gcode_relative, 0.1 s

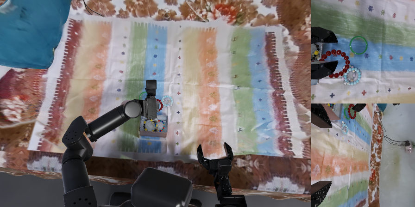R 372 -227 198, 94 14 -30, 16 -99 3, 82. L 555 78 120, 41 5 -91, 12 -99 0, 9. Camera 54 33 1357, 38 1 -92, 8 -100 2

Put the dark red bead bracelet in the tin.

T2 G91 G1 X-14.1 Y-3.4 Z-0.1 A0.2 B0.7 C-0.3 S0.0
